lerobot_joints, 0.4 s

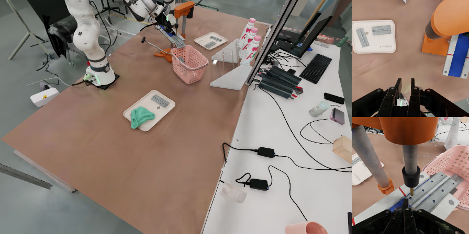R joints 30 4 36 -134 -78 146 113, 307 -11 217, 67 23 -71, 31 -95 -1, 0. L joints -16 -32 -23 -131 -11 101 -10, 286 254 397, 1 0 -100, -40 -92 0, 23. Camera 845 -1154 858, -22 54 -81, 90 44 5
{"right_j1.pos": 29.8, "right_j2.pos": 4.4, "right_j3.pos": 36.2, "right_j4.pos": -134.2, "right_j5.pos": -78.2, "right_j6.pos": 146.0, "right_j7.pos": 112.6, "right_grip.pos": 0, "left_j1.pos": -16.3, "left_j2.pos": -32.2, "left_j3.pos": -22.8, "left_j4.pos": -131.5, "left_j5.pos": -11.4, "left_j6.pos": 100.8, "left_j7.pos": -9.6, "left_grip.pos": 26}

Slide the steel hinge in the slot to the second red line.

{"right_j1.pos": 29.7, "right_j2.pos": 3.6, "right_j3.pos": 36.0, "right_j4.pos": -134.8, "right_j5.pos": -78.1, "right_j6.pos": 146.4, "right_j7.pos": 112.3, "right_grip.pos": 0, "left_j1.pos": -16.3, "left_j2.pos": -32.2, "left_j3.pos": -22.8, "left_j4.pos": -131.5, "left_j5.pos": -11.4, "left_j6.pos": 100.8, "left_j7.pos": -9.6, "left_grip.pos": 25}
